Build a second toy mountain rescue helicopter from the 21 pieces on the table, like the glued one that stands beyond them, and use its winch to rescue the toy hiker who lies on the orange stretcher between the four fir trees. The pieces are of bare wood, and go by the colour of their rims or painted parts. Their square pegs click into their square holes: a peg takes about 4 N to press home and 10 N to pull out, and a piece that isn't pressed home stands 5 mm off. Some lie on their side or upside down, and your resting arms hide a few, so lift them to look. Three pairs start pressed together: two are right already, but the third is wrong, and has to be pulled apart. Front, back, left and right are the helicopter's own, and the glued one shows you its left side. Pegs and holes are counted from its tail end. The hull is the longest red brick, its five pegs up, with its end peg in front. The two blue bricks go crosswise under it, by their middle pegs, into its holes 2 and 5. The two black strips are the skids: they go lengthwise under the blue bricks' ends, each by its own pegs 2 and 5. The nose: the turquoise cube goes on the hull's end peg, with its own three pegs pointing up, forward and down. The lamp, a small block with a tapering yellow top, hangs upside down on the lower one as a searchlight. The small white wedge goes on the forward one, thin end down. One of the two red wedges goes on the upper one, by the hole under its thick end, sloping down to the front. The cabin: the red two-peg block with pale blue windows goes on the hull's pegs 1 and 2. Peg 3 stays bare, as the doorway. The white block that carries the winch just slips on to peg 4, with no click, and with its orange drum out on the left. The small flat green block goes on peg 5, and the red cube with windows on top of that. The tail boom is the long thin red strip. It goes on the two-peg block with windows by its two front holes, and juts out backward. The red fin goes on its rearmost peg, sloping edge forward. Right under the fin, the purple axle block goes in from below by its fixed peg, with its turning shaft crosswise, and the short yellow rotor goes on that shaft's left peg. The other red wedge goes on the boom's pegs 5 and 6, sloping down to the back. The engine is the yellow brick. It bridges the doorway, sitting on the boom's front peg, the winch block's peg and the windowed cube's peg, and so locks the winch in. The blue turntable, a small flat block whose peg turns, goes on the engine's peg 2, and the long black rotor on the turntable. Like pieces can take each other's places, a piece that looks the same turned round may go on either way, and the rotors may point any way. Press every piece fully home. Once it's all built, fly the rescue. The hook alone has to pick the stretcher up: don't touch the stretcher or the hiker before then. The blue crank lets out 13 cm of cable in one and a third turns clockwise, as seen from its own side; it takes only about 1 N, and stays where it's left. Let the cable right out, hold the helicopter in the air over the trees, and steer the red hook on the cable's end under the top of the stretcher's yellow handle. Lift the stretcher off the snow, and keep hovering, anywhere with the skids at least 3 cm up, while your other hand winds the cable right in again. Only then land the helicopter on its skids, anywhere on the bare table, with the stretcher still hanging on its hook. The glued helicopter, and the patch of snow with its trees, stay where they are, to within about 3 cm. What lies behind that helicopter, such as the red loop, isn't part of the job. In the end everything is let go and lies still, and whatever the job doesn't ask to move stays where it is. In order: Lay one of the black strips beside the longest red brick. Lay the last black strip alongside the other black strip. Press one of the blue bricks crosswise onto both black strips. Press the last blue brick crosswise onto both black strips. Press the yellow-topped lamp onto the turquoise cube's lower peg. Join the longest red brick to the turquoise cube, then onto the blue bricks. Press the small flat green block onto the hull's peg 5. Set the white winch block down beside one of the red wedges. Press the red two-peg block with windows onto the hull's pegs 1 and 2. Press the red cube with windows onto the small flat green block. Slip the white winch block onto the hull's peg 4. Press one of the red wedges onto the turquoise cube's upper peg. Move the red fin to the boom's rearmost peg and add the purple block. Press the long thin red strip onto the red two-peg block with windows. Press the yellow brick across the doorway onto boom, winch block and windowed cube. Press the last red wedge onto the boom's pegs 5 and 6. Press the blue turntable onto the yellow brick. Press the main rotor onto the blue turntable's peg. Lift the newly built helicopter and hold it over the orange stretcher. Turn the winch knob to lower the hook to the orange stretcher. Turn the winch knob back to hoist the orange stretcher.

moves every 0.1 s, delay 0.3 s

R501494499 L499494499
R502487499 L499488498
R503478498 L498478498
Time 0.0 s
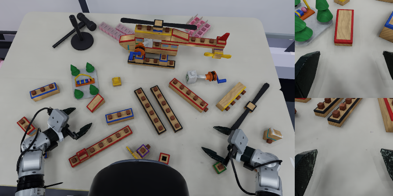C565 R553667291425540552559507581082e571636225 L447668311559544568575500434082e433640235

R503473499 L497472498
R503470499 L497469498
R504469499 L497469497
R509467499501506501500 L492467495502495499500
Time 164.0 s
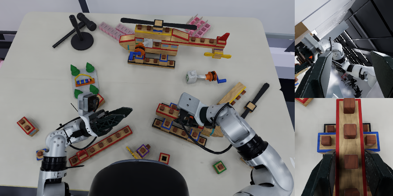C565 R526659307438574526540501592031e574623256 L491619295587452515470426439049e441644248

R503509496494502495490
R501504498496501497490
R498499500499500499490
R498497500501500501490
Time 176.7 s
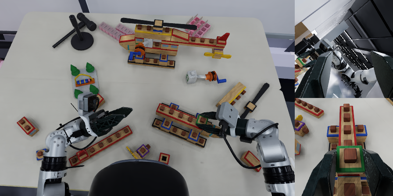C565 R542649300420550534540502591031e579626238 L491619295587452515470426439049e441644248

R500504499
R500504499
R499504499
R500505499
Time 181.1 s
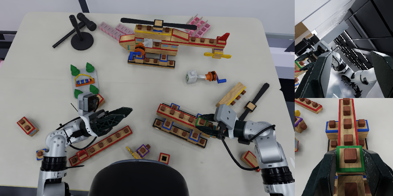C565 R542653299422552534542503591031e578627238 L491619295587452515470426439049e441644248

R504510498493502497490
R504509498493502499490
R505509497495502502490
R504509497497502501490
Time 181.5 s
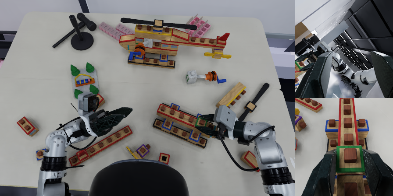C565 R542653299422553534541501591031e578627237 L491619295587452515470426439049e441644248

R504509496497502498490
R501503498499502499490
R499498500500501500490
R499497500500501501490
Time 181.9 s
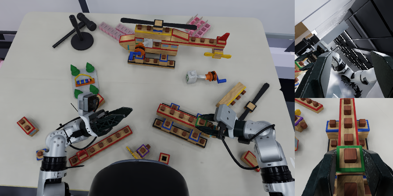C565 R542653300421552533540502592031e578627238 L491619295587452515470426439049e441644248

R498495501501500502490
R499497500
R499497500
R500497500
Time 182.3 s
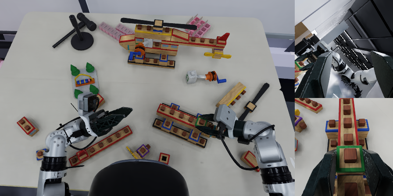C565 R542653300422552534541503591031e578627238 L491619295587452515470426439049e441644248

R500497500
R500497500
R500498500
R499498500
R499498500
R499498500
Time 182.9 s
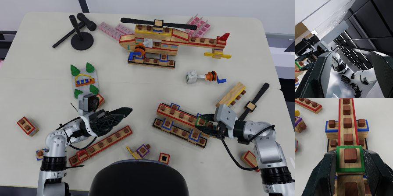C565 R542653300422552534542503591031e578627238 L491619295587452515470426439049e441644248

R499498500
R499498500
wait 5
R500500501500500500519
R500500501500500500519
R500500501500500500517
R502503499
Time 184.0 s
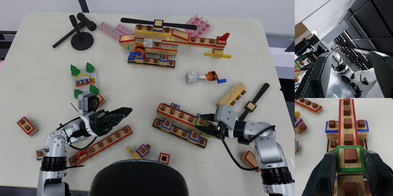C565 R542652300421551535542503591031e578627238 L491619295587452515470426439049e441644248

R502503499
R501503499
R501502500
R503496499
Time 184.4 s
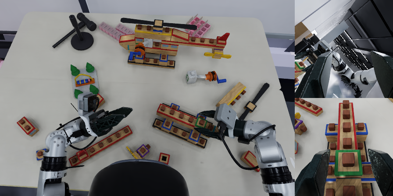C565 R542652300421550535541502591049e578627238 L491619295587452515470426439049e441644248

R504489499
R505479499
R503473499500501501500
R503478506499508503532
R502485512498515505532
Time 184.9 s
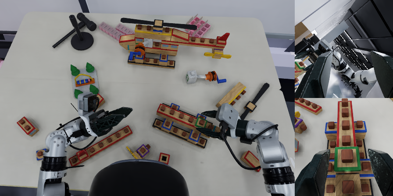C565 R543650300422552535542502591049e579626238 L491619295587452515470426439049e441644248

R501495517496520506520
R500500518496521505500
R500504519496521505500
R500504520496521505500
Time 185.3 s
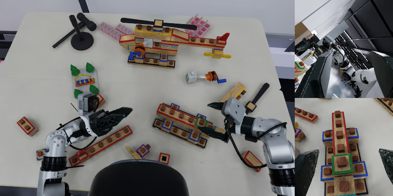C565 R545644302425550542552505586079e580624238 L491619295587452515470426439049e441644248

R500505520496521505500
R499505519495521505500
R500505518495521505500
R500505518495521505500
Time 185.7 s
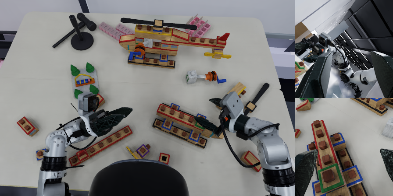C565 R545645309435549558571512569080e577628239 L491619295587452515470426439049e441644248

R500506518496521504500
R500506518496521504500
R500506517495521504500
R500506517495520504500
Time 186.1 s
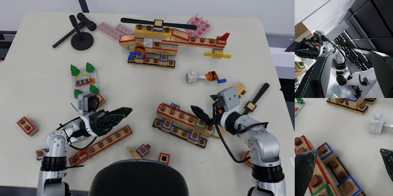C565 R545647316449549571586520547080e573634244 L491619295587452515470426439049e441644248

R500507517495520504500
R501508517495520504500
R500507517495520504500
R500507518495520504500
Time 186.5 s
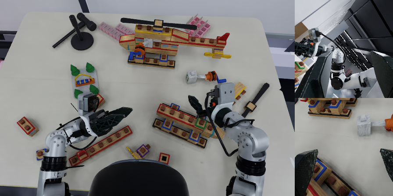C565 R546649323467550580594527522080e564640250 L491619295587452515470426439049e441644248

R499507518495520504500
R499507519496521503500e476501514
R499505519496521503500e478499513
R497504520497520503500
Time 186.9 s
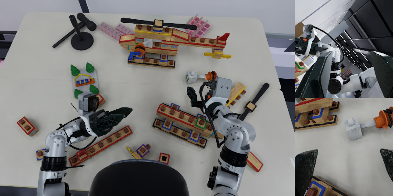C565 R546652329484553583594533497080e553644256 L491619295587452515470426439049e441644248

R493503520497519504500
R495504520497520503500
R495503520497520503500
R496503519497519503500
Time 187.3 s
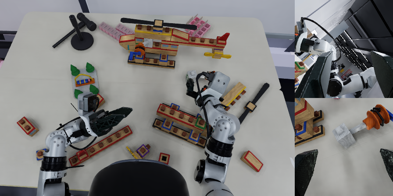C565 R548655335504558582588537470081e545644261 L491619295587452515470426439049e441644248

R496500513498512501500
R496499512499510501500
R493497512499509501500
R492497513500509501500
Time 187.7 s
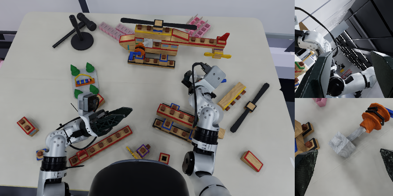C565 R548657341520562576576539448081e538641266 L491619295587452515470426439049e441644248

R493497511500507500500
R493496510500507499500
R492494511500507499500
R492494512500507500500
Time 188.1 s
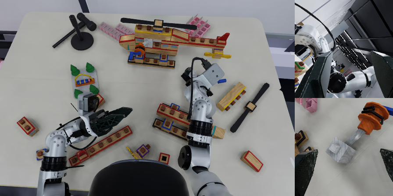C565 R549659344528566570566540436081e535638270 L491619295587452515470426439049e441644248

R493494510501505499500
R493493507
R493491506502499498500
R492489506503498498500
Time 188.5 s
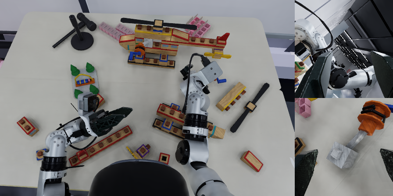C565 R549660346534568565558539429081e533634272 L491619295587452515470426439050e441644248

R492488506503498497500
R492488506503498497500
R493490505502498498500
R495494503
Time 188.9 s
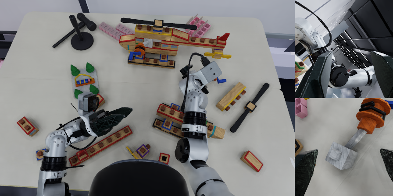C565 R549661346535569563556539427081e533633273 L491619295587452515470426439050e441644248

R498498501
hold
hold
hold
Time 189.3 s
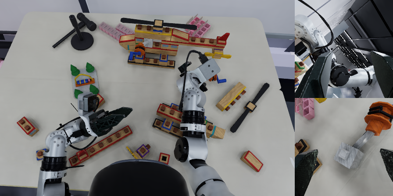C565 R548659348535567565558539428081e532632274 L491619295587452515470426439050e441644248

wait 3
R498506502500499500500
R497512505
R497515507
R499514506
R501509503
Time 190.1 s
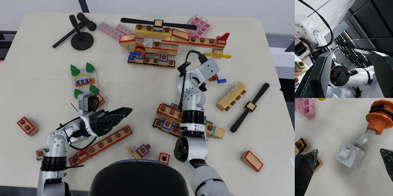C565 R547660348534567565558539429081e532632274 L491619295587452515470426439050e441644248

R501508503
R501507504
R501508504
R502507502
